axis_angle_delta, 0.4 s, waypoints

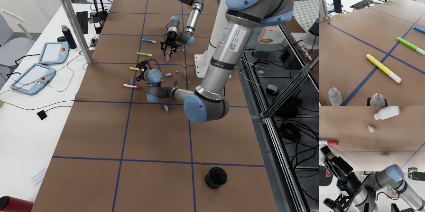R 360 110 200, 18 95 -25, -98 18 -2, 40. L 539 190 69, 36 -66 -66, -83 -54 9, 21. Camera 383 1114 1006, 2 -57 -82, -100 -3 0

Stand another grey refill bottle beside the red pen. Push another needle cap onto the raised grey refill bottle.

right position: 0.0 0.0 0.0; rotation: 0.78 0.18 0.60 0.1; gripper: 4.0
left position: 9.1 9.3 -2.9; rotation: 0.21 -0.06 0.98 26.8; gripper: 0.0
